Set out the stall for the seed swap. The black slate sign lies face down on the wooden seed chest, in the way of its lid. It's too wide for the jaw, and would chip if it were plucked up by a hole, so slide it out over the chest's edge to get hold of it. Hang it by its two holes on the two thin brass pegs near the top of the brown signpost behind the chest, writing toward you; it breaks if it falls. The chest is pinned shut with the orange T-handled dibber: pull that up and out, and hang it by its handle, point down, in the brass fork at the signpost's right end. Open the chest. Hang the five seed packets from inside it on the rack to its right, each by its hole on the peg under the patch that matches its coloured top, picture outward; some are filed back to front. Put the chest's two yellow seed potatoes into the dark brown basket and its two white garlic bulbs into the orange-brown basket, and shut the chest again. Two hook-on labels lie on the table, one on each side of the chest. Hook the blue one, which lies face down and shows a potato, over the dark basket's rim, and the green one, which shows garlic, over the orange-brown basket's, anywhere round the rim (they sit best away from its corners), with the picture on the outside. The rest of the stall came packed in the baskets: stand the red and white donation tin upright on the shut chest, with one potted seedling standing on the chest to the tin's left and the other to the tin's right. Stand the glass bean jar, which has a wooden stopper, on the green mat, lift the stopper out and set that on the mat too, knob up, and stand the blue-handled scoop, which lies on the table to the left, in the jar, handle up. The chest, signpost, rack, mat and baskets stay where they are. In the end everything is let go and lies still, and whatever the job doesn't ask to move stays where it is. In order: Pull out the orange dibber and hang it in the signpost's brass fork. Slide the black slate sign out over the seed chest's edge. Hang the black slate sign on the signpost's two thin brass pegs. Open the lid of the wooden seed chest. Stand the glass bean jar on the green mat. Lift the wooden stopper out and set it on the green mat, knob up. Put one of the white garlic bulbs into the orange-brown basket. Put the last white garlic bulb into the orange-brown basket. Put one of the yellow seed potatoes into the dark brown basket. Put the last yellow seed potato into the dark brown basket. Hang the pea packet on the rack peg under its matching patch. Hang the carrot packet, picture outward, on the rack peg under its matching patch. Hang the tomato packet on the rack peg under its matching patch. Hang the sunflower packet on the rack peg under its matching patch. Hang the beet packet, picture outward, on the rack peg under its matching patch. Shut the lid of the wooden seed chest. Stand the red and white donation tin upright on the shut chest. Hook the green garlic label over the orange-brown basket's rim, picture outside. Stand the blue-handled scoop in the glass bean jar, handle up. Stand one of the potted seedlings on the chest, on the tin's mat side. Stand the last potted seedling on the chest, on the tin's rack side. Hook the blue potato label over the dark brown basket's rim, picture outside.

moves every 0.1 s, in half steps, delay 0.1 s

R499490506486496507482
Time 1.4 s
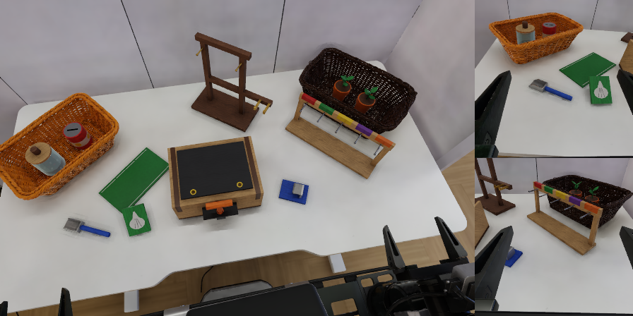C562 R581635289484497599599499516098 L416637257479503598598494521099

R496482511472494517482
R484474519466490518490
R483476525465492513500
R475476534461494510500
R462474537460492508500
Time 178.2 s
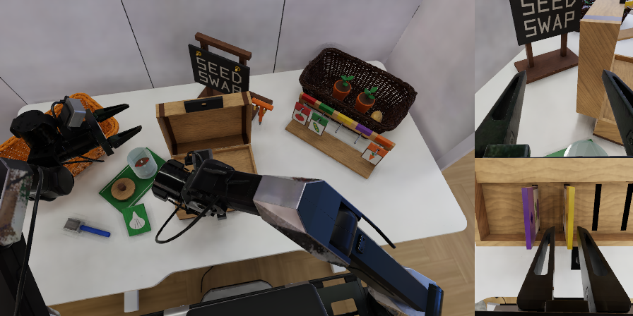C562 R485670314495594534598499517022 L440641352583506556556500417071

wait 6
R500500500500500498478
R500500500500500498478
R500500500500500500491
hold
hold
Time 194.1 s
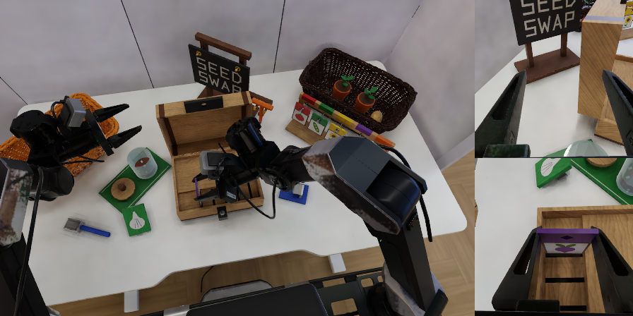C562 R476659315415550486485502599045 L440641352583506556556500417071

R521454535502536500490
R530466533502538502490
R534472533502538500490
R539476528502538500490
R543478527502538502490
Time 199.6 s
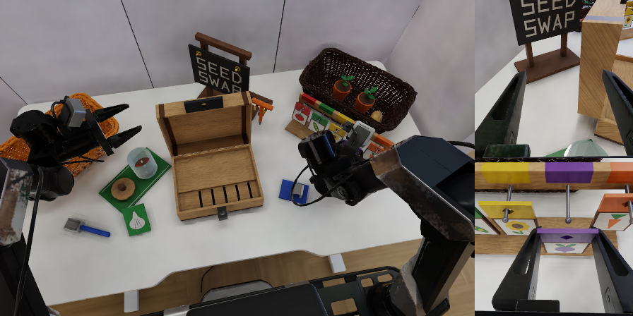C562 R574663346552548571580501440045 L440641352583506556556500417071

R505504503
R501502504
R501500504
R501498506
R503498507
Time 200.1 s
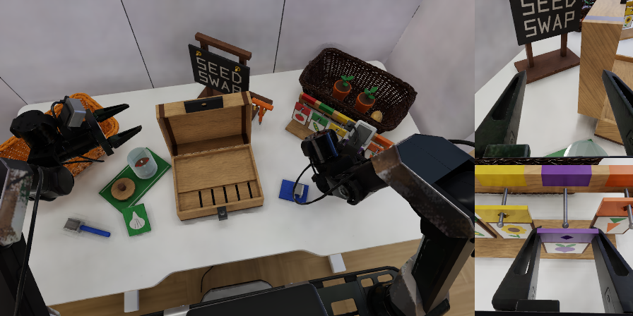C562 R575663347553548570580500440045 L440641352583506556556500417071

R503498507
R503498507
R502500509
R504500509
R503500505
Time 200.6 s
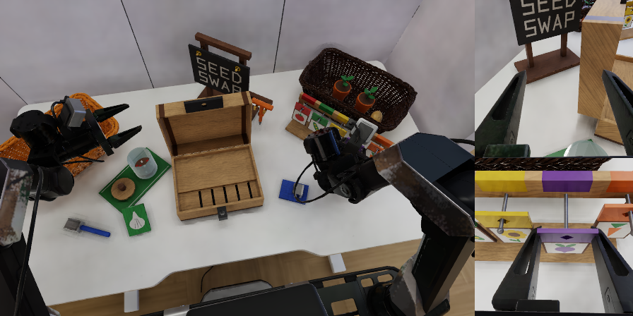C562 R576663348552548570580500440045 L440641352583506556556500417071

hold
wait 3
R503500507
R506502511
R506502509
R503500505
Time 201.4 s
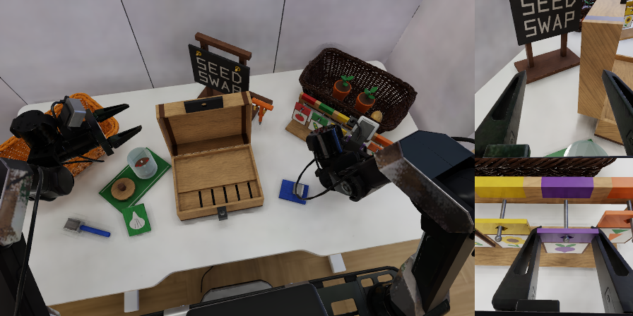C562 R577663350552548570580500440045 L440641352583506556556500417071

hold
hold
hold
R500500500500500500514 L525502515500502498460
R500500500500500500508 L553504529500502498460
R500500500500500500506 L573506533500504500460
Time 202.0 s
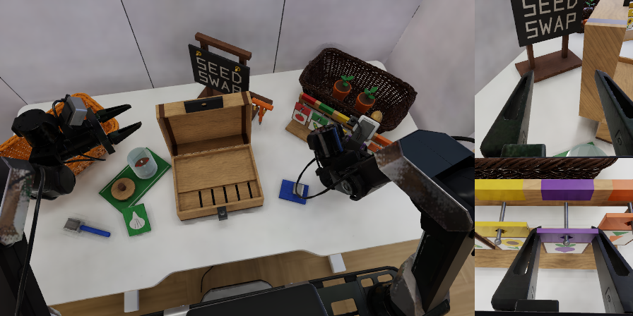C562 R577663350552548570580500440050 L442641354583505556556500417048

R488480479 L549504518500504500463
R478462459498496500500 L517500506500502500475
R478464469500494500500 L500500502500500500493
R502454482500488502500
R524444482495480503500
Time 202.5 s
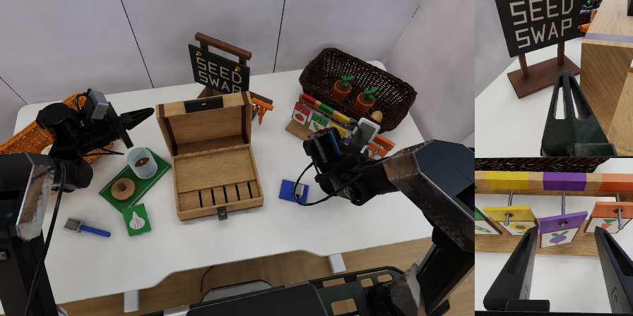C562 R574659345550550571582499443053 L451641357584505554554501416000

R530444482497486505500
R535454509497484505500
R538466536491474504500
R535474530497486504500
R533474539499490504500
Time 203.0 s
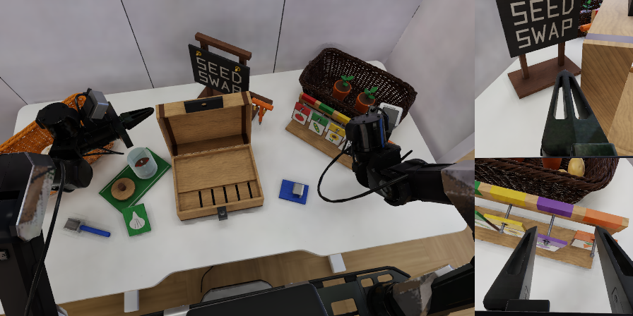C562 R581650347534557575592497461053 L450641357584505554554501416000

R528482555493480505500
R534480554495486503500
R534490552493486503500
R530494555491482502500
R532492555493486503500
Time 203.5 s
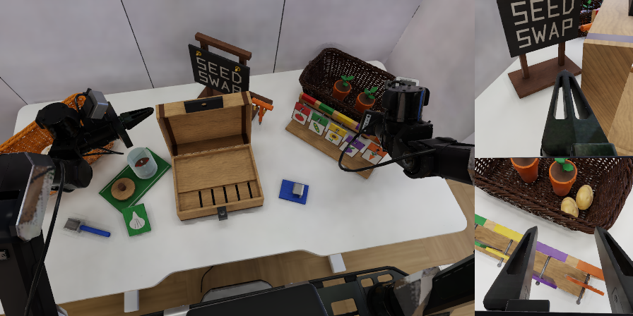C562 R586645359518561577597499478053 L450641357584505554554501416000

R521494535495494503500
R517496528496494501500
R513496527496490501500
R515498528496492501500
R514498523496494501500
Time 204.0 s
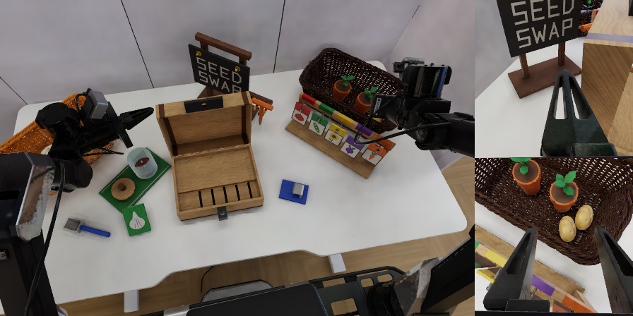C562 R591643368510564576599500487053 L450641357584505554554501416000

R509500518
R507498516498496502500
R505500513498494502500
R507500514498496500500
R508500512496496499500
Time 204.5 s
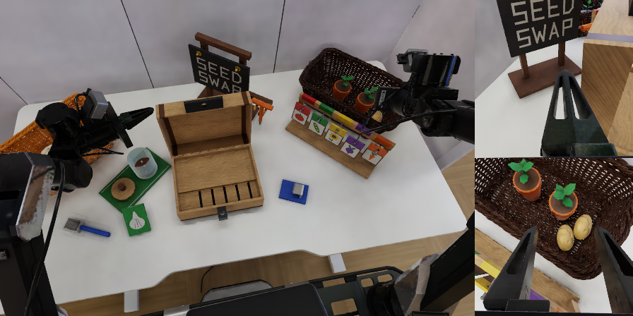C562 R593643372506566575600500492053 L450641357584505554554501416000

R504500509
R503500505
hold
hold
hold
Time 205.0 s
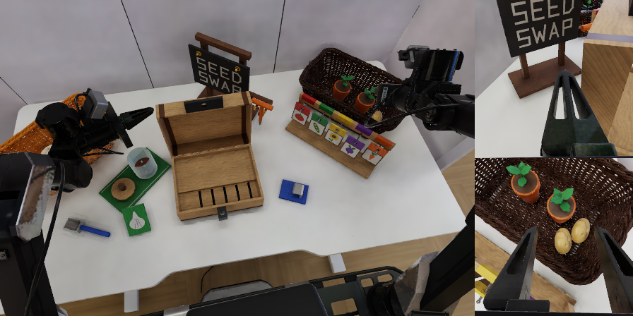C562 R594643374505566575600500493053 L450641357584505554554501416000

L518504514
L533506527500498500500
L549508532498498500500
L557508530
L543494490495498505500
L528484451491494513500
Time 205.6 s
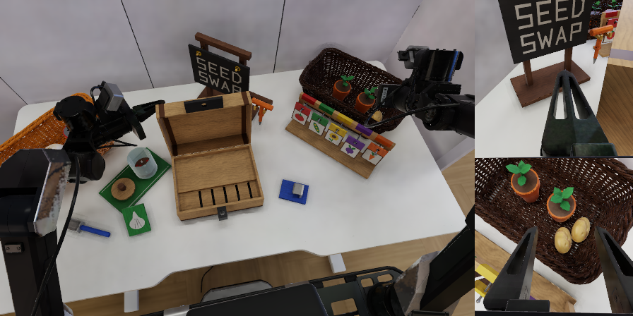C562 R594643374505567574600500493053 L457643364582506557557500418000

L523466429491492514500
L524466423491492514500
L529478416489494516500
L530486420487494516500
L530494420485494513500
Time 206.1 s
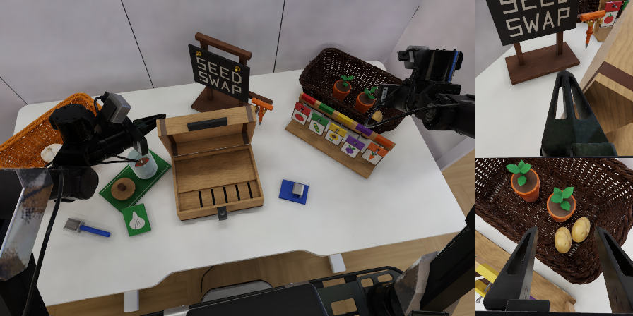C562 R594643374505567574600500493053 L459639349573523565566501425000

L529504418485494513500
L529510418485494515500
L526522422485494515500
L526532424485494513500
L523540425485492513500
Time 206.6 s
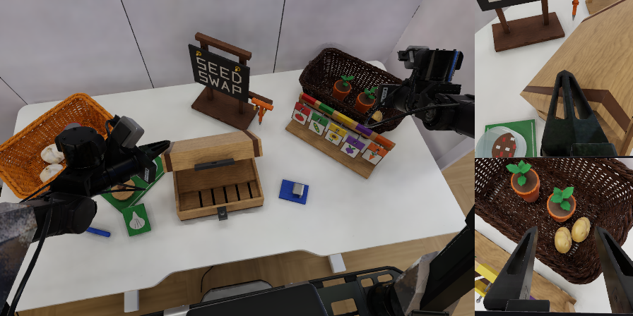C562 R594643374505567574600500493053 L463641332563539567573501432000

L523548429483492515500
L521550437481492512500
L517546446483492511500
L513530464490496508500
L512528472491498506500
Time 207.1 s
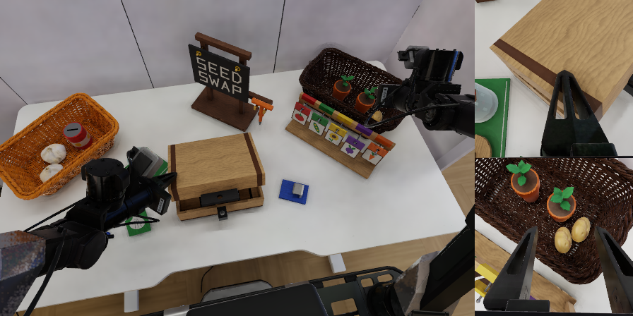C562 R594643374505567574600500493053 L466652319551555566579501439000

L509528477491496506500
L509530477491498506500
L508524481493498505500
L507522485493498505500
L507520485493498505500
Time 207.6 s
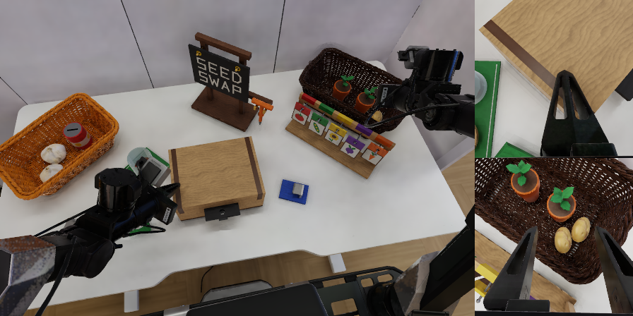C562 R594643374505567574600500493053 L467657315546561565581501442000

L507518487495498503500
L507518487495500503500
L505518487493500503500
L504512489
L506508493
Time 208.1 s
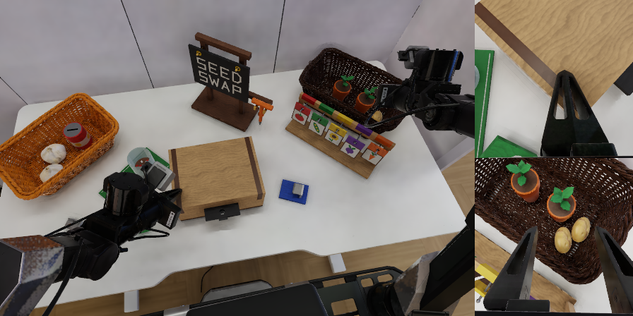C562 R594643374505567574600500493053 L468661314543564564583501444000

L503506495
L503504495
L503502495
L503502495
L503502496
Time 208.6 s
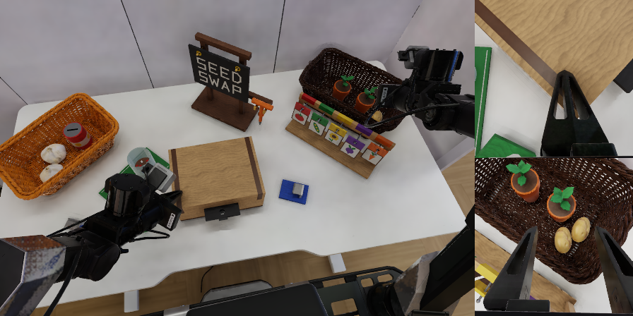C562 R594643374505567574600500493053 L468662313543565563583500444000

hold
hold
hold
L502498500500500500540
L502498500500500500540
L500500500500500500540
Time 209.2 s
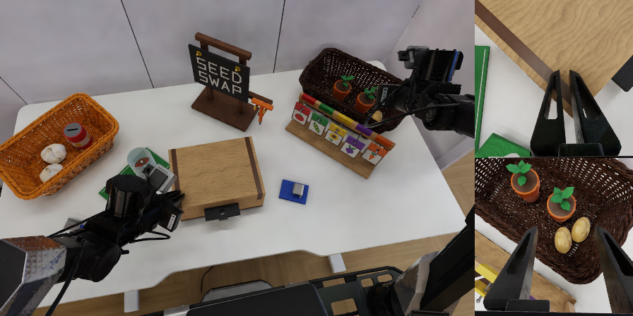C562 R594643374505567574600500493053 L468662312543565562582500443021

L500500500500500500540
L500500500500500500530
L500500500500500500515
hold
hold
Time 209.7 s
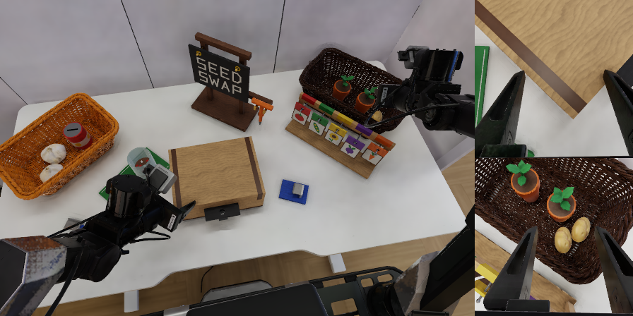C562 R594643374505567574600500493053 L468662312543565562582500443073

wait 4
L471472502
L443446507
L427442528504496499500
L428458541504494499500
L427480540
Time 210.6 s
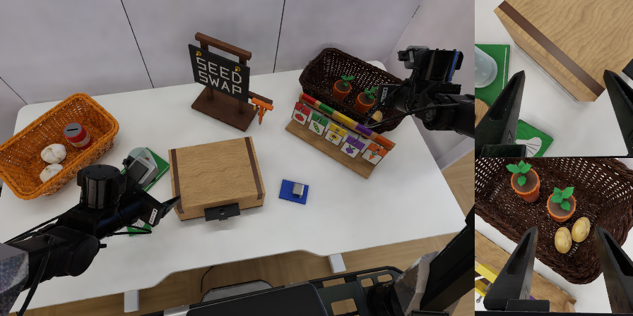C562 R594643374505567574600500493053 L459655314543566562582501442073

L452488527
L452488527
L445488530
L428484543
L451490529
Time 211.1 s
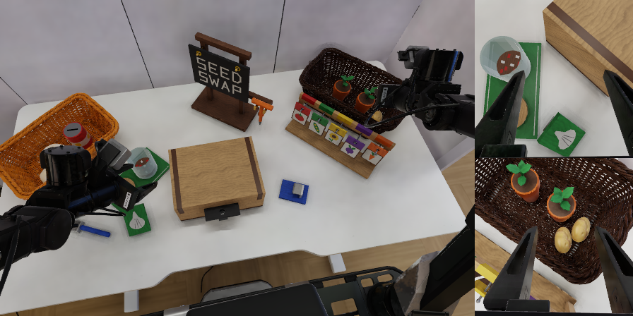C562 R594643374505567574600500493053 L446651321543566562582500443073

L452492527
L443494531
L424494542
L450498526
L452502527
